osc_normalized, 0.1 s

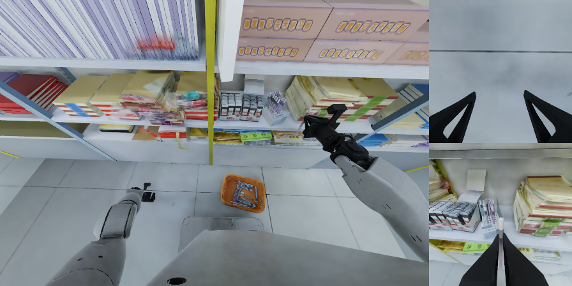R 540 -333 756, 97 7 -25, 7 -100 0, 7. L 308 576 49, 0 0 -100, 0 -100 0, 89. Base. Camera 159 61 1153, 53 0 -85, 2 -100 1

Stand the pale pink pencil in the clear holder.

[0.070, 0.012, 0.048, 0.006, -0.102, 0.054, 0.95, 0.000, 0.000, 0.000, 0.000, 0.000, 0.000, -0.98, 0.000, 0.000, 0.000]
